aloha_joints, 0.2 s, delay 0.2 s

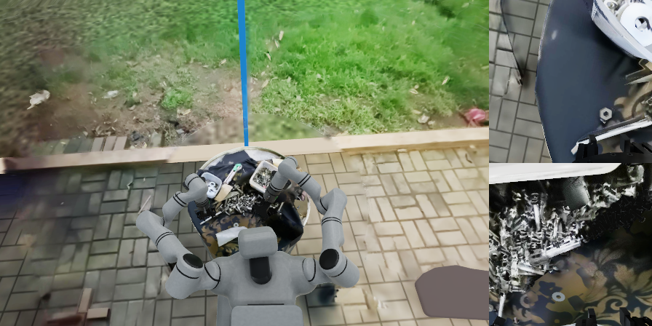R joints 68 94 -104 -67 -90 -102 273, 281 -9 84, -30 39 -87, -64 -76 -12, 33. L joints -49 -81 106 96 109 109 -245, 316 221 36, 0 0 -100, 25 -97 0, 34. Camera -166 46 1204, 56 -1 -83, -4 -100 -2
[-0.857, -1.409, 1.847, 1.672, 1.910, 1.902, -4.273, 0.55, 1.190, 1.648, -1.819, -1.173, -1.572, -1.783, 4.762, 0.53]

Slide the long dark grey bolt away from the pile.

[-0.857, -1.409, 1.847, 1.672, 1.910, 1.902, -4.273, 0.53, 1.170, 1.586, -1.901, -1.389, -1.655, -1.832, 4.703, 0.53]
